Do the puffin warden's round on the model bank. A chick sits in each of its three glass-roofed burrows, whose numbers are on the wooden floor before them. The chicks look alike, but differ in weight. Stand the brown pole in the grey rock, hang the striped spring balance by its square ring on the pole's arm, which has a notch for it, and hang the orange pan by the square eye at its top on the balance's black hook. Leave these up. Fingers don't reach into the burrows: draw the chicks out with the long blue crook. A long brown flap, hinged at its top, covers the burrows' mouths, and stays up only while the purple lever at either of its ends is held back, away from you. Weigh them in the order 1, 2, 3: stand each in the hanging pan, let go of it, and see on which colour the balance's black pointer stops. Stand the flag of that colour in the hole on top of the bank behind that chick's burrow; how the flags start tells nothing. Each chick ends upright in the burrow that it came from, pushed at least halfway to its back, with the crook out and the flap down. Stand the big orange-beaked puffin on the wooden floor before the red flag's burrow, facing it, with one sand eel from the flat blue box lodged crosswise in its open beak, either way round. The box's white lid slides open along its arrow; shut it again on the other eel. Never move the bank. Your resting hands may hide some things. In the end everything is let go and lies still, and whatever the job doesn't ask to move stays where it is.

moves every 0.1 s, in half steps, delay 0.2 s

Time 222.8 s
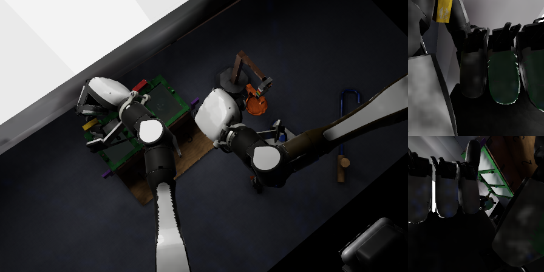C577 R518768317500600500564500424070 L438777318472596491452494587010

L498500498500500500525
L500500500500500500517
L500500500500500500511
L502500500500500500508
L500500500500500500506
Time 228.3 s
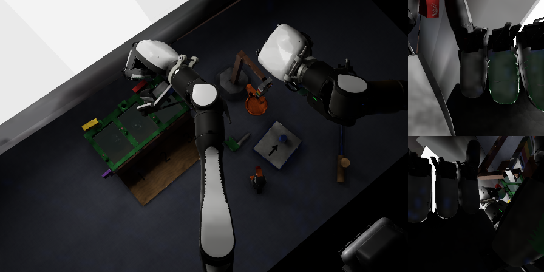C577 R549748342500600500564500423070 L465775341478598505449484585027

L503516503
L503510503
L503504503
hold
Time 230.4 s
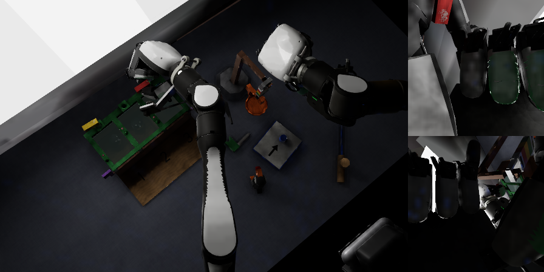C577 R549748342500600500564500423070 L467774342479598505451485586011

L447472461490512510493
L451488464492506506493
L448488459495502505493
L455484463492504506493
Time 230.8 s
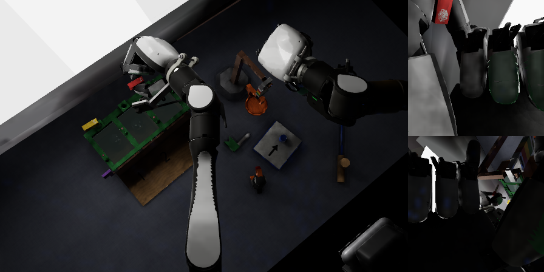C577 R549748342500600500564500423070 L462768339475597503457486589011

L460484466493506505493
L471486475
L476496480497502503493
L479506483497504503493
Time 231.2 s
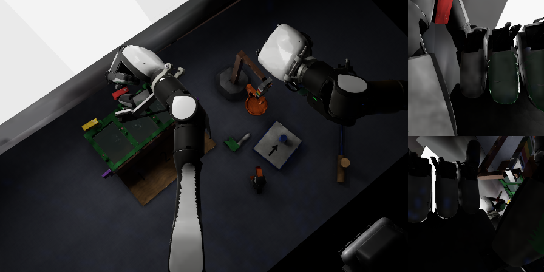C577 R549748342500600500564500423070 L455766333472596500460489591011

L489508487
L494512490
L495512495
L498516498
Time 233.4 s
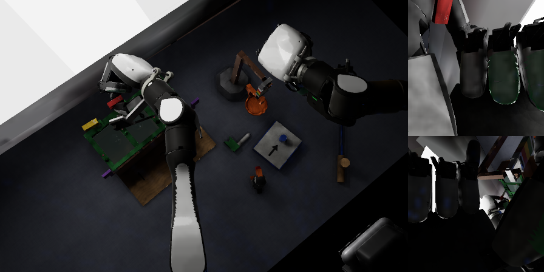C577 R549748342500600500564500423070 L453773330479598496454494589010

L500510500
L500512500
L502514500
L502516500
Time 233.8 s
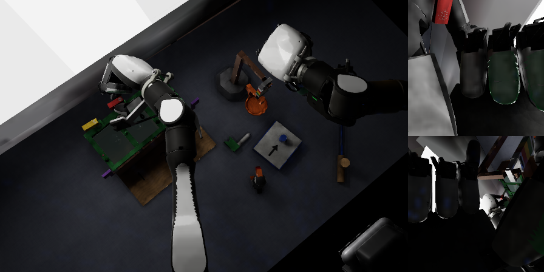C577 R549748342500600500564500423070 L452774330479598496454494589010

L500518500
L500514502
L500508500
hold
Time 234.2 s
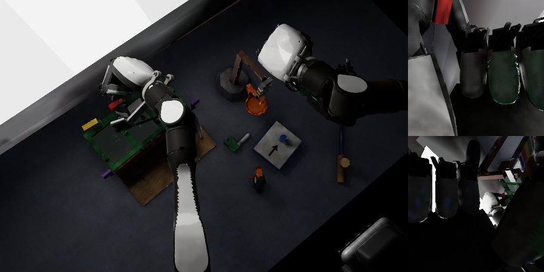C577 R549748342500600500564500423070 L452777331479598496454494589010

hold
hold
L500500500500500500525
L500500500500500500525
L500500500500500500517
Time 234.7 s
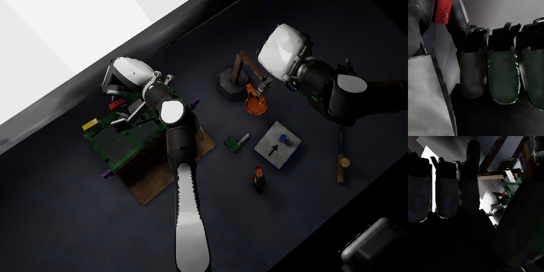C577 R549748342500600500564500423070 L452778331479598495454494589011

L500500500500500500511
L500500500500500500508
L500500500500500500506
L500500500500500500505
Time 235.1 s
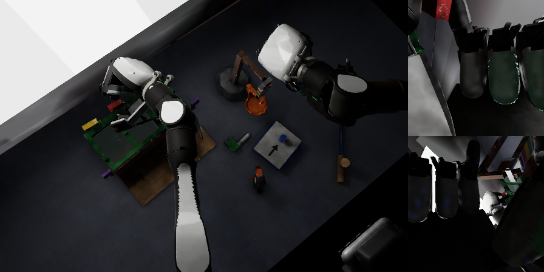C577 R549748342500600500564500423070 L452778331479598495454494589025

L500500500500500500505
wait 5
L504480501
L506460499
L508446502500500502500
L502440498
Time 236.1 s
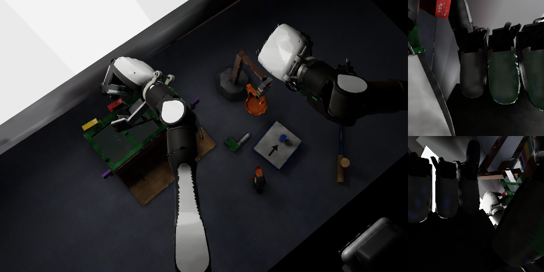C577 R549748342500600500564500423070 L454775331479598495455495589027

L478458479491492510500
L461474464486490515500
L466492470489490512500
L471500473491492512500
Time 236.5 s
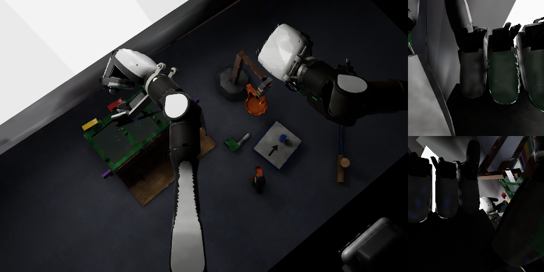C577 R549748342500600500564500423070 L452766329473596490454496589027

L471502475488494516500
L475504476489496514500
L480506479491496510500
L485506484492496508500
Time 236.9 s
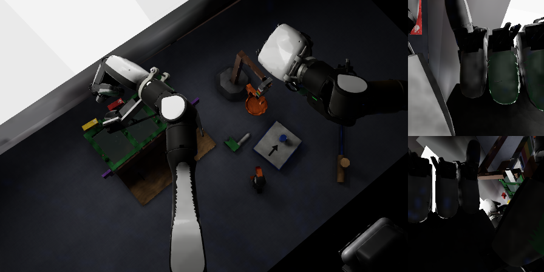C577 R549748342500600500564500423070 L446766324465592483450497587027

L487506487494496507500
L488506489494496507500
L490506490494498507500
L494504492497498505500
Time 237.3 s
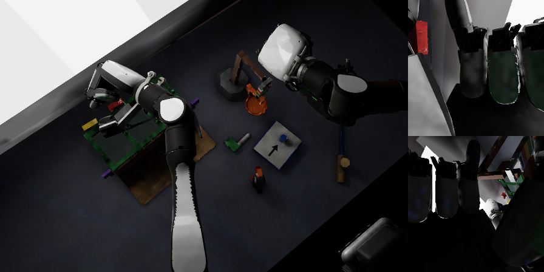C577 R549748342500600500564500423070 L443767321461590478448498586027

L494504492
L494504492497498503500
L495502495
L497502495
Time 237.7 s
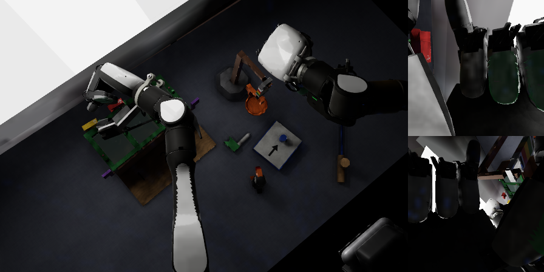C577 R549748342500600500564500423070 L442768320459588477448498585027

hold
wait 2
L495514497
L491526496
L493522494
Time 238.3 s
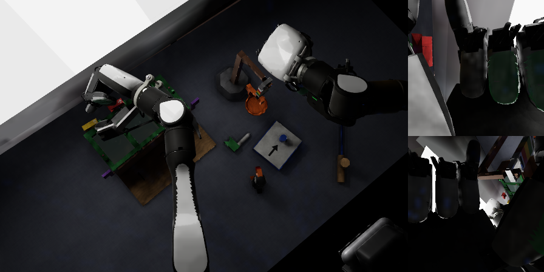C577 R549748342500600500564500423070 L442768320458587476447498585027

L493520494498500500500
L492518498
L492518498498498498500
L495518497
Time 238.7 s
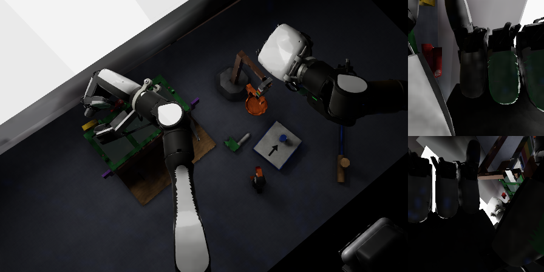C577 R549748342500600500564500423070 L440773319458587475447499585027

L497516497
L496516499
L496514499
L497514497
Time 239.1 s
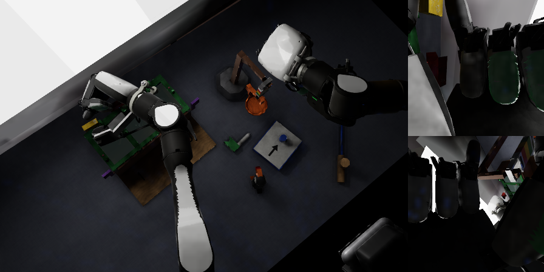C577 R549748342500600500564500423070 L439776318459587474446500584027

L498508500
L500504500
hold
hold
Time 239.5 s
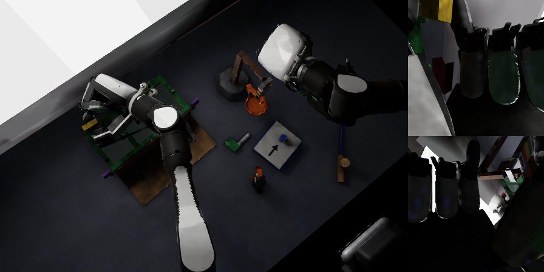C577 R549748342500600500564500423070 L438777317459587474446500584027

hold
L500500500500500500472
L500500500500500500472
L500500500500500500483
L500500500500500500493
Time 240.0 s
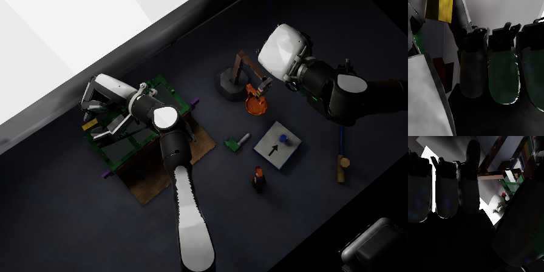C577 R549748342500600500564500423070 L438777317459587474446500584010

L500500500500500500493
L500500500500500500493
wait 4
L500482500
L498462500
L500446502
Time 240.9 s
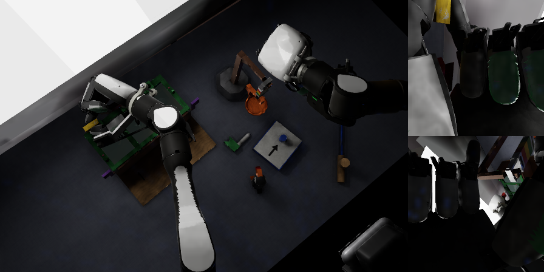C577 R549748342500600500564500423070 L438777317459587473446500584010

L499440504
L504426519505510503493
L511416533507520506493
L528432541505522503493
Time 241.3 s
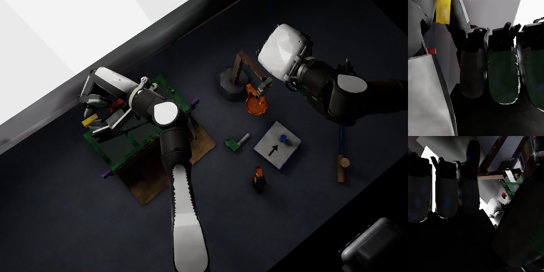C577 R549748342500600500564500423070 L440767319458587475449500586010

L541454544504520501493
L551468546502518500493
L540482534500512498493
L546496539500512498493
